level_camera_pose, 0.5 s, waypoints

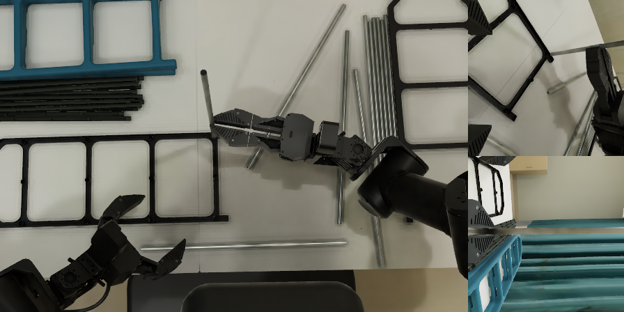R -30 1025 232, -98 0 18, 18 0 98, 8. L -127 1090 67, 55 65 53, 69 1 -72, 108. Camera 1156, 0 99 17, 100 0 0
R492756308402500518518500598008 L468772267555565553569501428108

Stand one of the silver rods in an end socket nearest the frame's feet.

R492758308402500518518500598000 L468772267555564553569501428108
